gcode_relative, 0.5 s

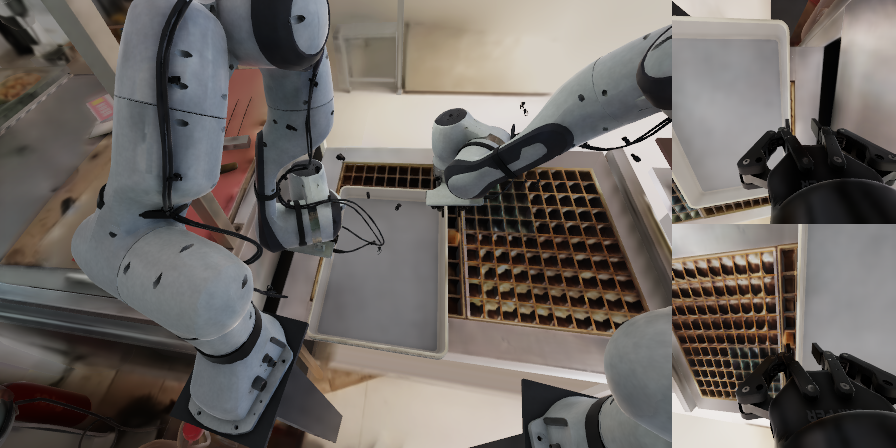R 545 -61 209, 1 -13 -99, -10 99 -14, 42. L 328 304 211, -2 14 -99, -10 99 14, 43. Camera -118 -8 1012, 55 28 -79, 29 -95 -13

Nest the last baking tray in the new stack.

M2
